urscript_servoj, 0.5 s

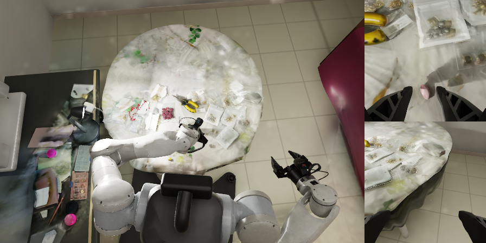R joints -129 -76 150 -123 6 29 73, 249 -407 117, 75 30 -59, 38 -93 1, 82. L joints 47 -63 -15 -112 -103 40 71, 369 -42 24, 43 -25 -87, -50 -87 1, 31. Camera 13 10 1140, 34 2 -94, 7 -100 1
servoj([-2.2431, -1.3293, 2.6253, -2.1387, 0.1041, 0.5124, 1.2735]) # right
rq_move(0) # right
servoj([0.8209, -1.0929, -0.2605, -1.9513, -1.7986, 0.6981, 1.2471]) # left
rq_move(159) # left

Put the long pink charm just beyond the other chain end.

servoj([0.8681, -1.1556, -0.2598, -1.9122, -1.7817, 0.5841, 1.3514]) # left
rq_move(173) # left
